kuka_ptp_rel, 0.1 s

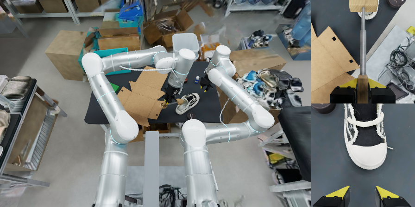R joints 1 83 2 112 -83 -2 -4, 753 -416 101, -7 12 -99, 83 55 1, 37. L joints 130 39 -38 108 61 -13 -111, 527 -76 245, -17 25 -95, -83 -56 0, 14. Camera -117 -18 1266, 53 2 -85, 0 -100 -2

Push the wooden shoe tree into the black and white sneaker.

R: PTP_REL {A1 0.07, A2 -0.06, A3 0.04, A4 0.02, A5 0.00, A6 0.10, A7 -0.56}
R: GRIP(36.0)
L: PTP_REL {A1 0.26, A2 -0.17, A3 -0.20, A4 0.08, A5 -0.24, A6 -0.09, A7 -1.14}
L: GRIP(0.0)
